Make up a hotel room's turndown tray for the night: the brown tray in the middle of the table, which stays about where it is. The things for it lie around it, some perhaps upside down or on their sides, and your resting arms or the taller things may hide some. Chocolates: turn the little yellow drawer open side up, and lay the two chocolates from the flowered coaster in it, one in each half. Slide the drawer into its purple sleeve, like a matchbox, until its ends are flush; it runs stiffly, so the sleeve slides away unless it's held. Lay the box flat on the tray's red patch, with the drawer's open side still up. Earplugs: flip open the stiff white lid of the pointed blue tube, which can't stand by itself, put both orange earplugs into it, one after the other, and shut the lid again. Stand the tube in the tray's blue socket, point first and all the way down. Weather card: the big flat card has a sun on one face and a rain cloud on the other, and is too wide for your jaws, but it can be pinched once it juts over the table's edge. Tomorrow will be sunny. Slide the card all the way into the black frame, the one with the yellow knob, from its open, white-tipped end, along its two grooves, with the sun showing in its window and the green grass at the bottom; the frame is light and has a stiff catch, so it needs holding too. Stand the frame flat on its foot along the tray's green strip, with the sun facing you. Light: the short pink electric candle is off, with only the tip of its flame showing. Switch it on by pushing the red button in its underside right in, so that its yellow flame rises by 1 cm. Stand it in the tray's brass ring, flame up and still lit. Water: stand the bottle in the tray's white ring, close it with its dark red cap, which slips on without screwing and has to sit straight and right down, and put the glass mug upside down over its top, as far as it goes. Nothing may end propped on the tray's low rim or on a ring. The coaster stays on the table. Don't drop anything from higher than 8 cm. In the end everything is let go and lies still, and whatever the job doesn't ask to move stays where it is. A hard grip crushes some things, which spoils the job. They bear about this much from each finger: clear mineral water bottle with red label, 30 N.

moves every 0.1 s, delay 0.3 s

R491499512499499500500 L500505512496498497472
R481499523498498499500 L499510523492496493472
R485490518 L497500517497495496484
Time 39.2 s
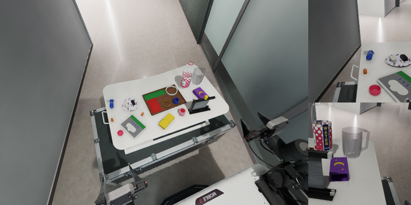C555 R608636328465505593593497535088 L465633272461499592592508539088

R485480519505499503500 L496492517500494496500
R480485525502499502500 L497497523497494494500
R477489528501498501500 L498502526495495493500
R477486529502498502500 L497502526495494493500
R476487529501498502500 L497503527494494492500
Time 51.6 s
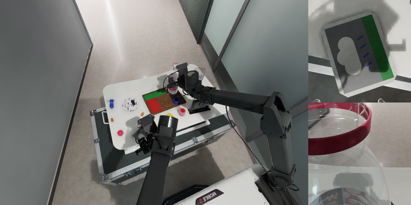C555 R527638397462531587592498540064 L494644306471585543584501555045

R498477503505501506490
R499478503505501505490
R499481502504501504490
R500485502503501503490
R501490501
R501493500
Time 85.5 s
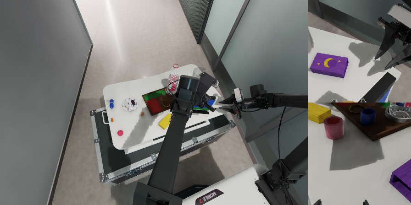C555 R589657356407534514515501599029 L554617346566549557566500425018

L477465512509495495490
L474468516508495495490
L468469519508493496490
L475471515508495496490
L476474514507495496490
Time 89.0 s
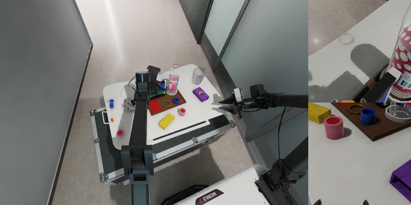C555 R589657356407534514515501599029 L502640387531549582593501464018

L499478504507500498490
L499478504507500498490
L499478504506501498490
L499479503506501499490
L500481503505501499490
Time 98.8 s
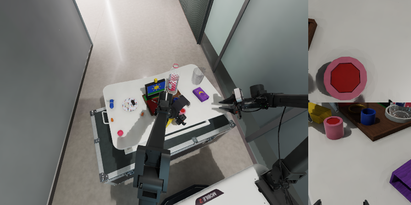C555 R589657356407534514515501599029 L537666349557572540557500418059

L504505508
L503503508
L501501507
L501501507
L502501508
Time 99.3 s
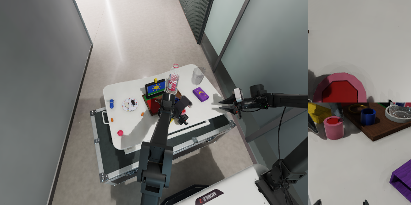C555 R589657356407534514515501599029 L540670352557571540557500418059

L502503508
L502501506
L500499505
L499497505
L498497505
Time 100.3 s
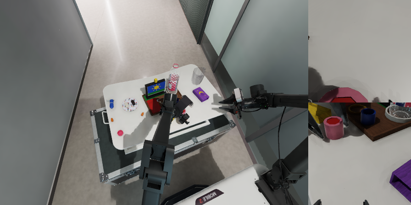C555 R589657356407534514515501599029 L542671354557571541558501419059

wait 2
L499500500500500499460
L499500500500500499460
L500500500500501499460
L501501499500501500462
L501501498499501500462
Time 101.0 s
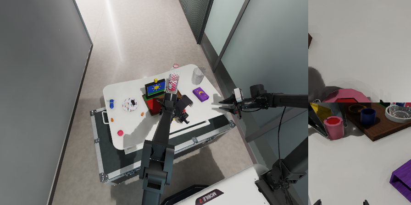C555 R589657356407534514515501599029 L542671355556571542558502419041

L500501499499500500462
L499488497500501500490
L499474496502502501490
R489497495494502496524 L497475490508505505490
R478493490489503492524 L495480488515507507490
R469491489485503489512 L494492486518508510490
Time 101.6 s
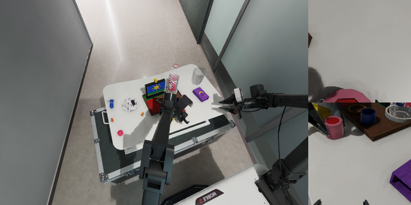C555 R589657356407534514515501599029 L541670354557572541558501419038

R469493488481505488500 L494496487519509511490
R482498493486504491500 L497493495515506507490
R482497493487505491500 L497491496515506506490
R476495491485505489500 L495493491517507508490
R480495492489503492500 L496493494513505507490
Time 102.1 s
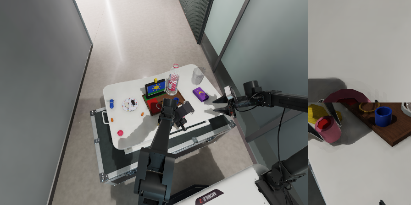C555 R577653351412547509518516597052 L539667346554570547547522415038

R482495492488504491500 L497491495514505507490
R477495491484505488500 L495492491517506509490
R480496492489503492500 L497493494513505507490
R482499491487504491500 L497492496514505507490
R477497490484505488500 L496492493517506509490
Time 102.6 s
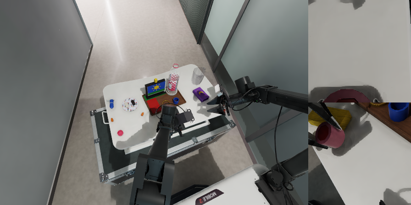C555 R567649347419559502525532591052 L536667341552565555536542417038

R481496491489503491500 L497493495513505507490
R482497491488504490500 L498491497513505508490
R478496491485505488500 L496490494516505510490
R481498491489503491500 L497492496513503508490
R482498490487504490500 L497491498513504508490
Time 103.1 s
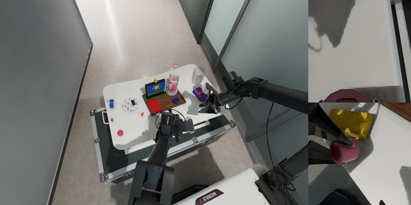C555 R556646342427568492533545583052 L534667337550561562522560423038

R477495490485505488500 L496490496516504510490
R482497490489503491500 L497492497512503508490
R483497488488503490500 L498490498513503509490
R478495490485504488500 L496489497516504511490
R483497491489503491500 L498491498513503508490
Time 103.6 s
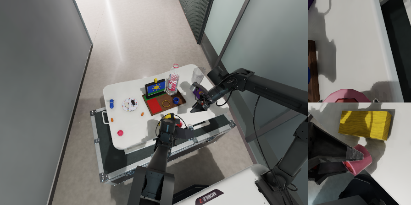C555 R544642338437575480543556571052 L533666333547556568508575434038

R486498488489502491500 L498490499513503509490
R482495491488503490500 L497489497516503511490
R487498492491502492500 L497488496518504513490
R497503493495501495500 L496487496519504514490
R502502499499501497500 L496486497519504514490
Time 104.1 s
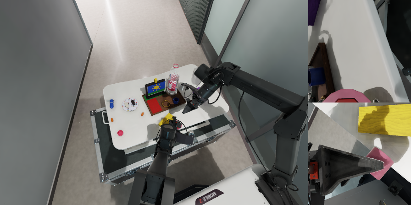C555 R535638334445577469553561559052 L531665331545549574492585448038

R501501501 L497486497519504514490
R501502501 L497485498519503514490
R501503501 L497485498519503514490
R501502501 L497484499519502515490
L497484500519502515490
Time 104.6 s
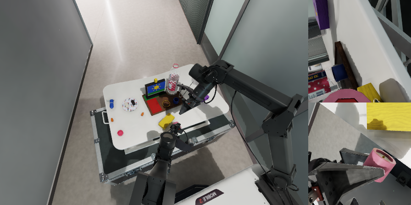C555 R532638332448578464556562554052 L530663327542539582470591472038

L497485501519501515490
L497486502518500515490
L498485503517499516490
L498484503517499516490
L498484504517499516490
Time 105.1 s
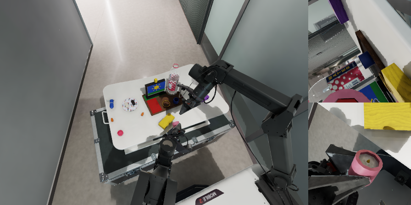C555 R533638332449579465557561554052 L529658327539525588449586498038

L498485504517498515490
L499488503512498510490
L499489503510498508490
L499489503511498509490
L499488503512498510490
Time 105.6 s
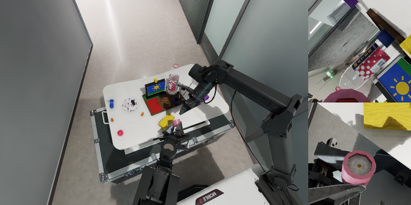C555 R533638332449579465557561554052 L529653328535513593430569517038

L498486503512498510490
L498486504512498509490
L498488503510498507490
L498492502506498504490
L498494501503498501490
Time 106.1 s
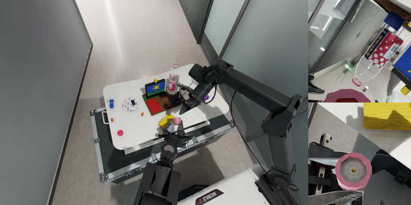C555 R533638332449579465557561554052 L529650329534505594421555526038

L498495501
L498496501
L498496501
L499496500
L500497500
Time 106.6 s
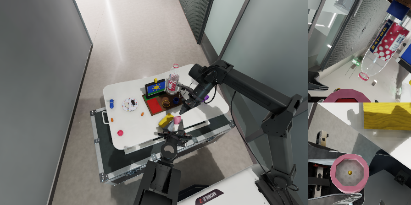C555 R533638332449579465557561554052 L529648330534501594418550529038

L500498500
hold
hold
hold
hold
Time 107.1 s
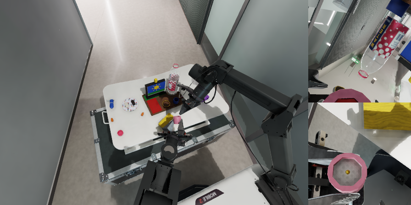C555 R533638332449579465557561554052 L528648330533500595418550528038

R494509497
R490515495500499501500
R489515495
R490510497
R492508497
R493506497
R495503498
R495502499
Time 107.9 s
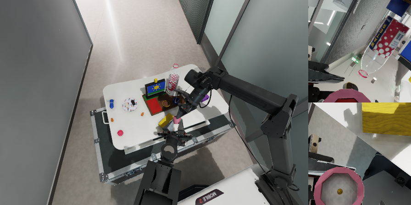C555 R529645330450579464557561555052 L528648330533500595418550528038

R496502498
R495503497
R496503498
R497500499
R498499500
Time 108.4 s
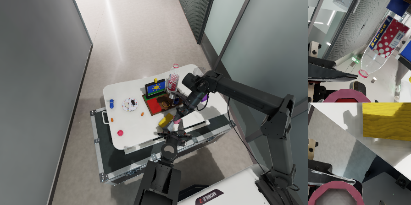C555 R527648329450578464557562555052 L528648330533500595418550528038

R499497501
R499497500
R500497500
R500497500
R500497500
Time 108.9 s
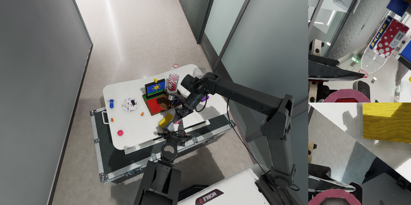C555 R526650328450578464557562555052 L528648330533500595418550528038

R500498501
hold
hold
R500500500500499500460
R500500500500499500460
R500500500500500500462
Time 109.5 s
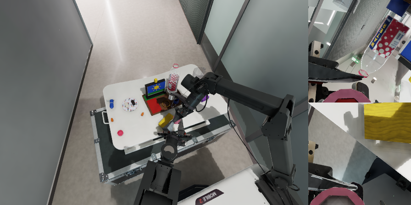C555 R526649328449578464556562555052 L528648330533500595418550528038

R500501500499500500462
R500501500499500500462
L501501500500500500514
L500501500500500501511
L500500500500500501509
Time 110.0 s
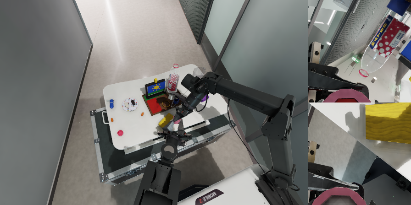C555 R526648328449578464556562555038 L528647330532500595418550528038

hold
hold
hold
L498502493
L496502487
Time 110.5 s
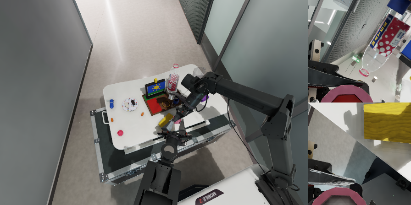C555 R526649328449578464556562555038 L528647330532500595418549528048

L493501484
L492498484
R494497501495504500490 L491497482500500497500
R489494502490508500490 L491497479499500494500
R485492502485512500490 L491496486497501488460
R484491502483514500490 L491494494496502483460
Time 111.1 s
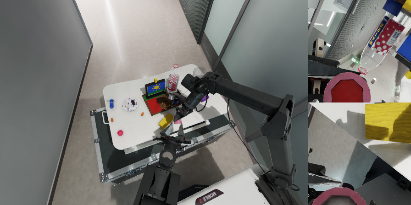C555 R526648328449578464556562554038 L526648323532501595417549528048

R483490502482515500490 L490494498495502480466
R482490502482514501490 L491495498494502479485
R481489502482514501490 L491495498493503479500
R480489502482514501490 L491496497493503479500
R480488502483514501490 L491499497492503479500
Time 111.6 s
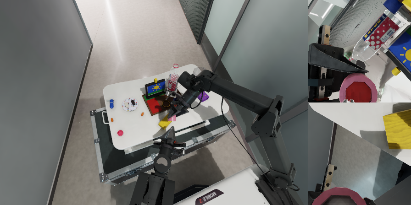C555 R518645329441568457564572527038 L521646319532499595430567524000

R480488502483514501490 L492499498492503479500
R481489502484513501490 L491498498492502479500
R482490503484513501490 L491498497492502479500
R489492502490508501490 L491499497492503479500
R495492501497504502490 L491499498492503479500
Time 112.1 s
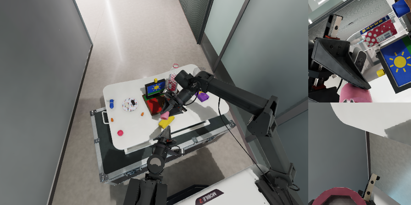C555 R509641330430556455565576493038 L516643319534498594456588518000

R498492500 L491498498492503479500
R499493501 L491498498492503479500
R499494500 L491499498492503479500
R500494500 L491499497491502479500
R500495500 L492498497491502479500
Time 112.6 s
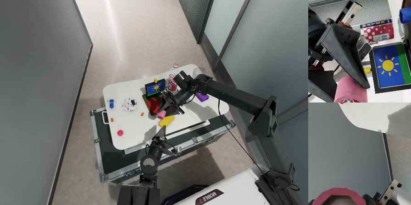C555 R506640331426551456564574478038 L510641318535497594486599509000

R500498500 L492499498492503480500
L495502498494502486500
L496501498495502488500
L495499498495502487500
L494499498495502487500
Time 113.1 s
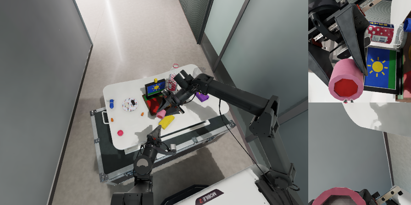C555 R506639331425550456563575479038 L505639318535496593516599498000

L494500499495502486500
L495500499494502486500
L496499499495501488500
L499500499497501493500
L500502499498501497500
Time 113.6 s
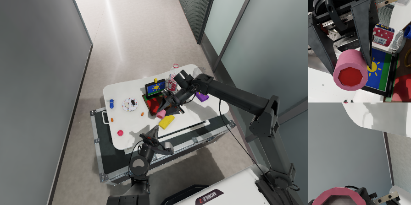C555 R506639331425550456563575479038 L502638317536495593535593492000

L500502499
L500502500
L501502500
L501502500
L501502500
